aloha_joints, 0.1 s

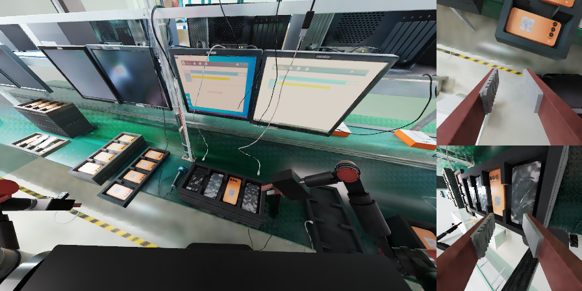R joints 125 -56 -104 -103 76 96 53, 396 -224 234, 19 62 -76, -24 -73 -64, 34. L joints -89 -61 43 -100 -36 103 33, 339 738 149, 35 1 -94, 3 -100 0, 30. Torso joints 651. Base. Head 0 41. Camera 108 -3 789, 73 2 -68, 3 -100 -1
[-1.558, -1.056, 0.742, -1.745, -0.625, 1.804, 0.574, 0.43, 2.189, -0.971, -1.822, -1.801, 1.327, 1.678, 0.922, 0.49, 0.651, 0.000, 0.000, 0.000, 0.000, 0.720]

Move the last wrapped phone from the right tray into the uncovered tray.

[-1.558, -1.056, 0.742, -1.745, -0.625, 1.804, 0.574, 0.43, 2.198, -0.962, -1.804, -1.834, 1.346, 1.706, 0.955, 0.50, 0.651, 0.000, 0.000, 0.000, 0.000, 0.719]
